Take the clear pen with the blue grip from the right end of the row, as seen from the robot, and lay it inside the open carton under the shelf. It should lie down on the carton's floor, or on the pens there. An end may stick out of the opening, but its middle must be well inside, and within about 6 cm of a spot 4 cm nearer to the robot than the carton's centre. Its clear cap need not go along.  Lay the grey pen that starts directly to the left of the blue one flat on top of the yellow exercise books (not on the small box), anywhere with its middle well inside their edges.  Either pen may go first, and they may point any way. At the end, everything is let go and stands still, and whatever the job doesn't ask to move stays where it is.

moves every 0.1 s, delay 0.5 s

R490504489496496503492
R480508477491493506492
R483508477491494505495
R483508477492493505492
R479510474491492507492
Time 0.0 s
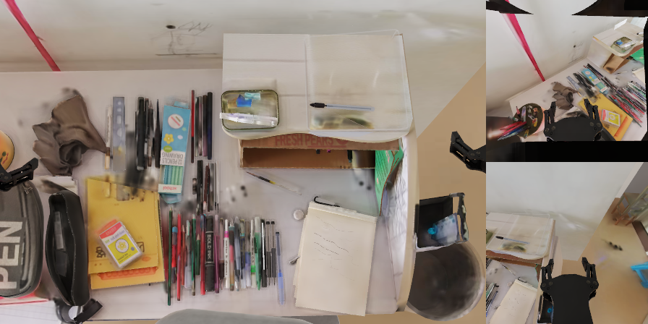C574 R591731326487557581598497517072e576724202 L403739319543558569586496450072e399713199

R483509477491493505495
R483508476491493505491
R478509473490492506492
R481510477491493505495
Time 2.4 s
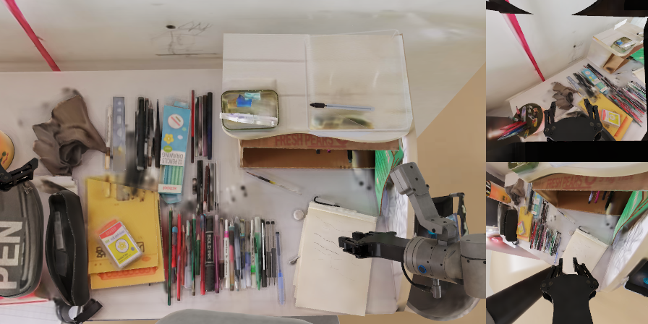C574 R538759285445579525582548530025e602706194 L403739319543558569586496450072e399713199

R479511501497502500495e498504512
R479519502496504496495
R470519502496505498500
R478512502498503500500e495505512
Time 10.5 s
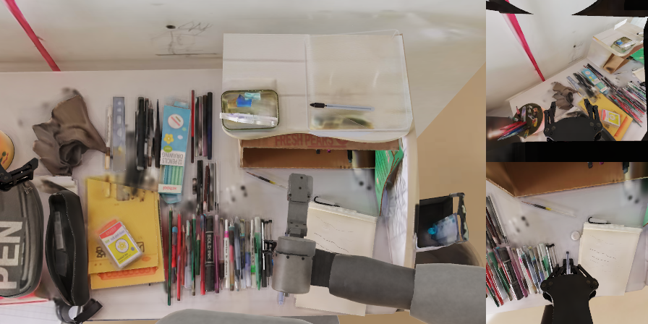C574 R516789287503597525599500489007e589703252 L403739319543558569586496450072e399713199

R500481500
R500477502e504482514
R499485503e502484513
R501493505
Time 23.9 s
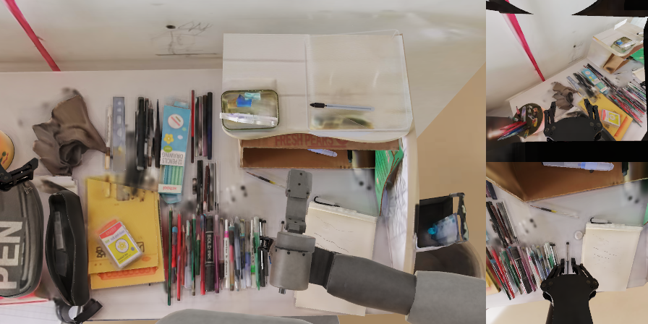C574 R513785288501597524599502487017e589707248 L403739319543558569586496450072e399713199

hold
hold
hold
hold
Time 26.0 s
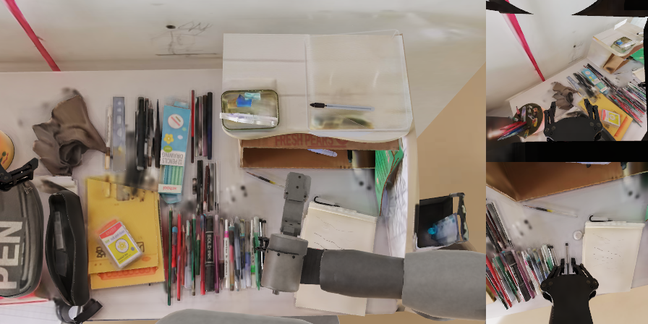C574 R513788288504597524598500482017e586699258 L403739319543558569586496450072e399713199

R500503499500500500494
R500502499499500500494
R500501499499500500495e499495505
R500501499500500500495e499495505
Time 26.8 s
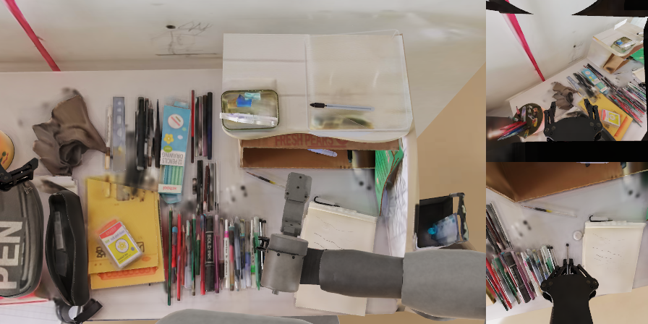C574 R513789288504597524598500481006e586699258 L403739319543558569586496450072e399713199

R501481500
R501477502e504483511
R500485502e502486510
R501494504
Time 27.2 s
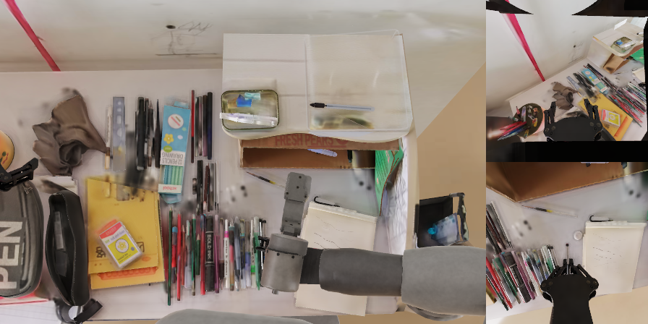C574 R513789287504597524598500482006e586697260 L403739319543558569586496450072e399713199

hold
hold
hold
R491499500500493504500
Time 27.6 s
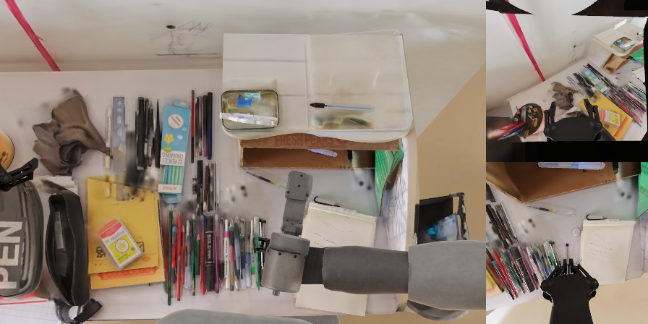C574 R513782287504597524598500482006e587694262 L403739319543558569586496450072e399713199

R483497500501486507500
R482496501501483508500
R482496500501483508500
R483495501501483508500
R482496501501483508500
R480496502501484508500
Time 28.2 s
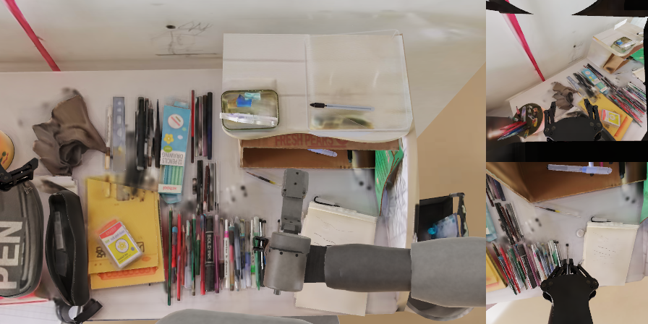C574 R510781287498597524599504489006e588692262 L403739319543558569586496450072e399713199

R479497502501484507500
R473497502501488507500
R467498502500492508500
R474499501500496506500
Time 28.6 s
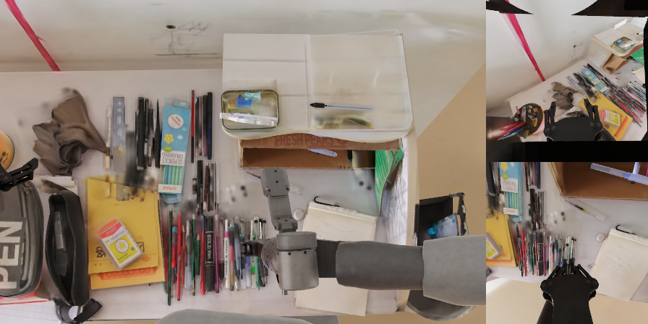C574 R501779286479595522597517515006e590689263 L403739319543558569586496450072e399713199

R475499501499498505500
R467499500498499506500
R463499500498499507500e481517501
R463500500499498507500e481518499
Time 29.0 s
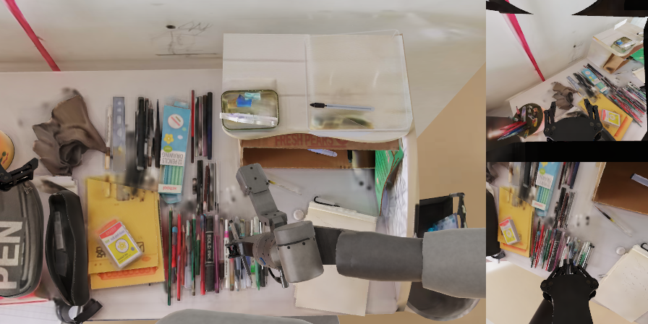C574 R491778286464592517590528534006e589687264 L403739319543558569586496450072e399713199

R462500499498499507500
R462499499498499507500
R477499500499499504500
R478501504499499504500
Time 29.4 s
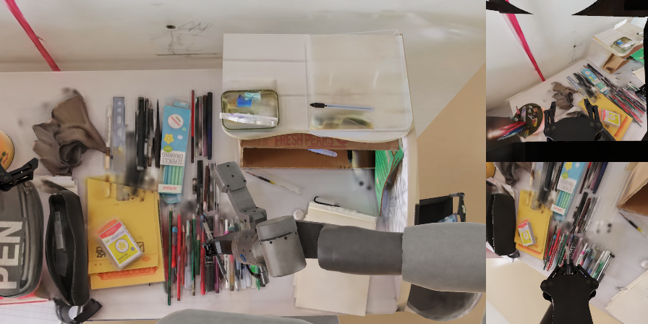C574 R479777287456589514586536537006e583690266 L403739319543558569586496450072e399713199

R469501507498499506500
R469501506499499506500
R475503513497499502500e476510500
R479506519496499499500e471508502
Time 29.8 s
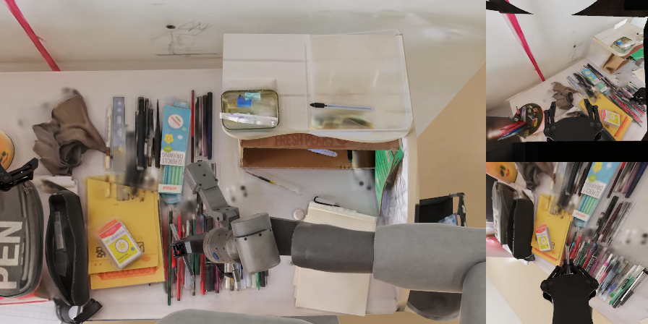C574 R465777286448585511581545538006e575696267 L403739319543558569586496450072e399713199

R482503518497500500500
R488504515497500499500
R491504516497500499500
R492502517
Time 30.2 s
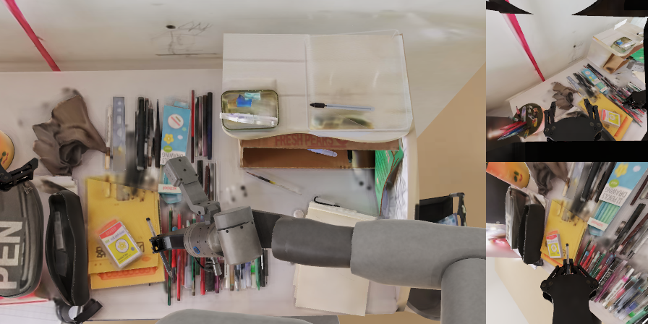C574 R454777288442581508577551539006e568698268 L403739319543558569586496450072e399713199

R495502514499501499500
R496502510498500499500
R496500507
R497502506e494505497
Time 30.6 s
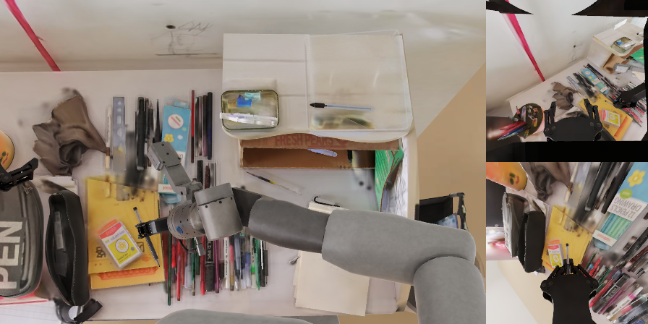C574 R448780294444582503577552537006e558699269 L403739319543558569586496450072e399713199

R498504504e494507495
R497506501
R498506501
R498505501
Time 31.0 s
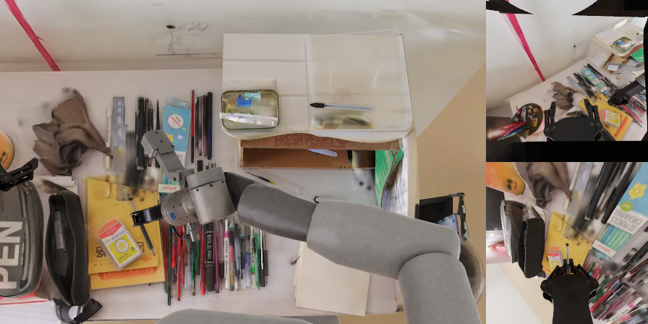C574 R446781298444583501578552536006e553698270 L403739319543558569586496450072e399713199

R500504500
R500502499
R500502499
R500502499
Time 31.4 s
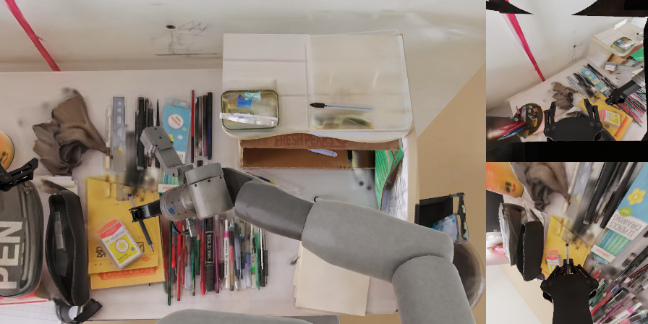C574 R445782300444583501578552536006e551699269 L403739319543558569586496450072e399713199

R500501498
R500501498
hold
hold
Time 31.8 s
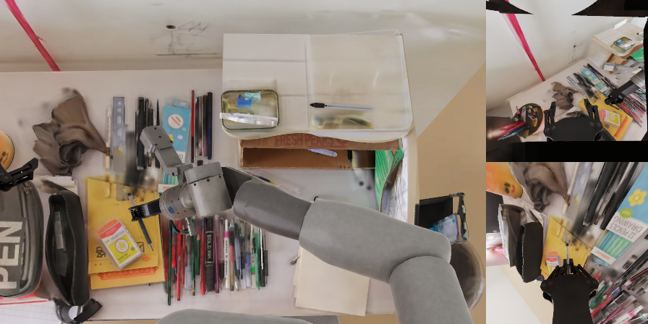C574 R444783301444583501578552536006e550700269 L403739319543558569586496450072e399713199

hold
hold
hold
hold
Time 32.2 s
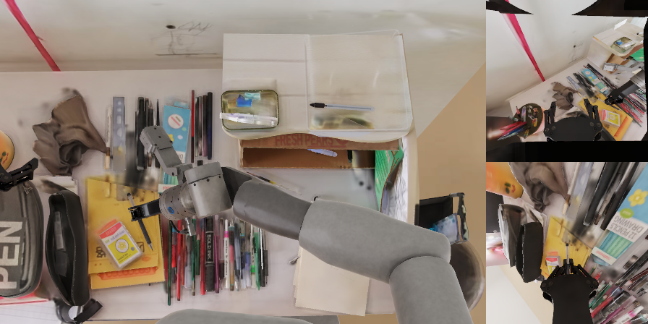C574 R444783301444583501578552536006e550700269 L403739319543558569586496450072e399713199

hold
R499500500500500499514
R498499499500500499507
R496496498500500500509
R497495499
R501486498
R505477498
R506464492500501501512
R505455485500500501512e524501498
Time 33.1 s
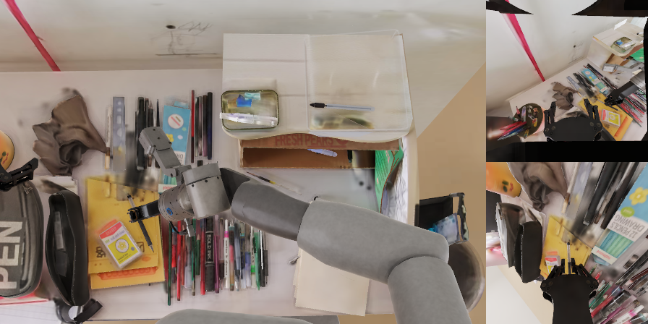C574 R444783300445584501578551536015e550700268 L403739319543558569586496450072e399713199

R501469490501499502507e514503497
R498489497
hold
hold
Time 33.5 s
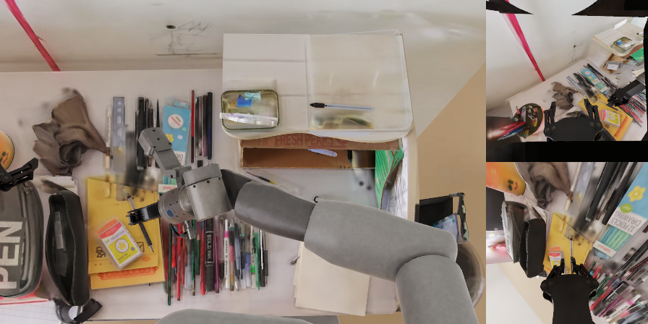C574 R446777298446584501579551536020e553699269 L403739319543558569586496450072e399713199

hold
hold
hold
hold
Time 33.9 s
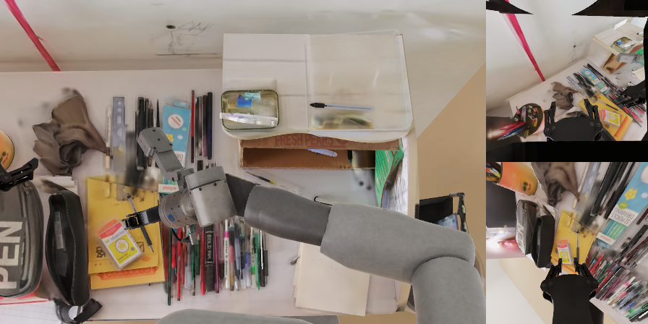C574 R447768295445583501578551537029e559699269 L403739319543558569586496450072e399713199

hold
hold
hold
hold
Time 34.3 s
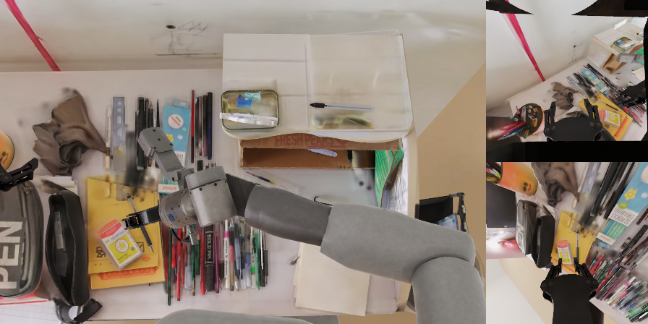C574 R447768295445583501578551536029e559699268 L403739319543558569586496450072e399713199

hold
hold
hold
hold
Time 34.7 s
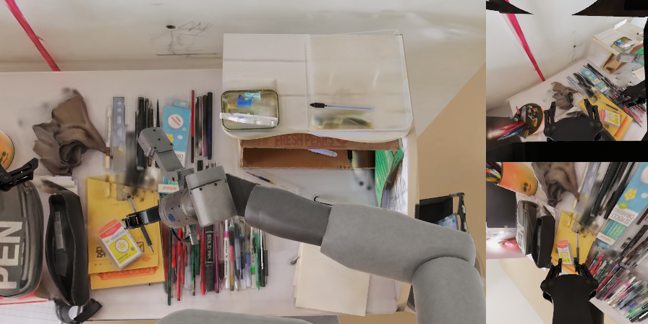C574 R447768295444583501578551536029e559699268 L403739319543558569586496450072e399713199

done
